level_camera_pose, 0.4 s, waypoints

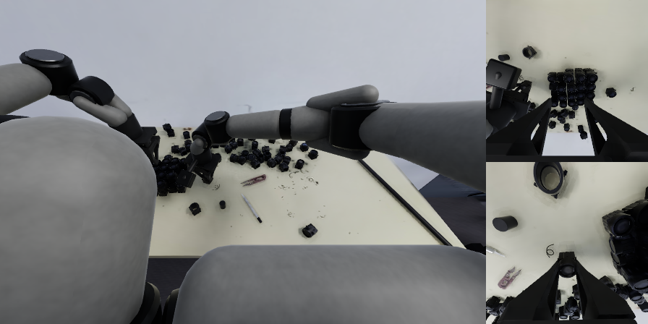R -126 466 379, 0 100 0, -93 0 38, 26. L -271 340 333, 0 100 0, -100 0 0, 54. Base. Camera 510, 0 72 69, 100 0 0
R469617345500600500407500538026 L432585333500600500400500500054 B500500500

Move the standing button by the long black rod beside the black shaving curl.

R468618345501600500407501535022 L432585333500600498400500499055
